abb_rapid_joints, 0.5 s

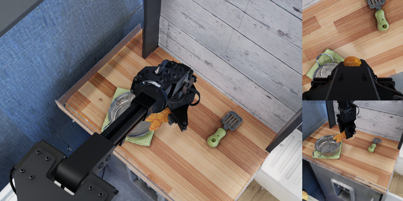R joints 9 7 21 0 60 32, 297 47 86, -2 0 -100, -40 -92 1, 20. Camera 74 -101 769, 29 26 -92, 66 -75 0
MoveAbsJ [8.6,7.1,21.3,-0.1,59.5,32.3], vmax, fine, tool0;
g_MoveTo 19.8;

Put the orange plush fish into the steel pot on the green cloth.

MoveAbsJ [20.5,4.7,24.9,-1.0,57.3,43.2], vmax, fine, tool0;
g_MoveTo 0.0;
